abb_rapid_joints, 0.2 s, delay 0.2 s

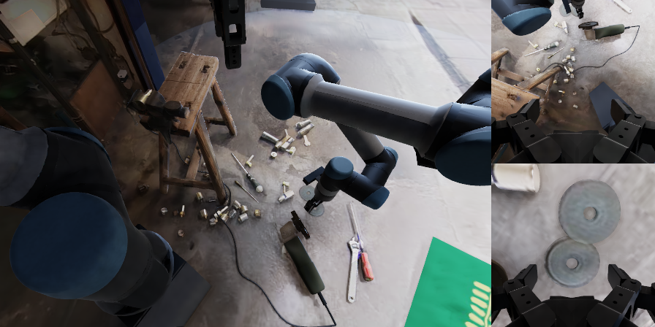R joints -203 12 133 -235 -90 17, 101 -190 -396, 0 0 -100, 21 -98 0, 85. L joints -204 -116 115 -88 -91 19, 179 125 305, -2 0 -100, -99 16 2, 85. Camera -154 228 506, 51 -20 -83, -37 -93 0
T_ROB_R: MoveAbsJ [-203.1,12.4,133.2,-235.3,-90.2,17.5], vmax, fine, tool0;
T_ROB_R: g_MoveTo 84.9;
T_ROB_L: MoveAbsJ [-204.1,-116.4,115.3,-88.5,-90.9,18.5], vmax, fine, tool0;
T_ROB_L: g_MoveTo 84.9;

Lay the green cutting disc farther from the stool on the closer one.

T_ROB_R: MoveAbsJ [-202.9,15.2,129.1,-234.2,-90.2,17.7], vmax, fine, tool0;
